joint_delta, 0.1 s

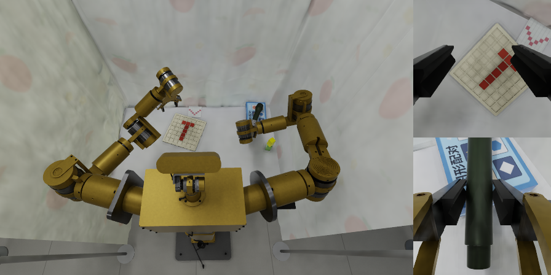R joints -19 70 -7 -101 31 107 120, 504 -338 62, 65 -29 -70, -40 -92 1, 31. L joints 7 110 -55 -50 -21 124 -79, 527 167 221, 24 11 -96, 42 -91 0, 67. Camera -200 -48 1248, 46 0 -89, -1 -100 -1

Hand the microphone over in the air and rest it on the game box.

R498499499501498497500485 L500500500500500500500501
